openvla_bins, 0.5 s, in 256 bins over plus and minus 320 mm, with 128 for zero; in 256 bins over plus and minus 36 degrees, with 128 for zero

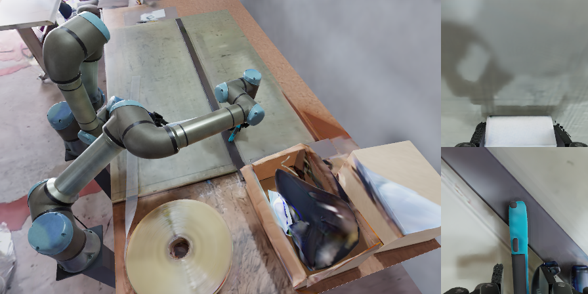R 82 -102 1244, -15 59 80, -88 -45 16, 35. L -269 -95 1298, 63 29 72, -31 -76 57, 61. Camera 998, 0 -60 -80

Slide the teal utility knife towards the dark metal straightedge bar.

127 132 128 127 123 127 102 128 128 128 128 128 128 58
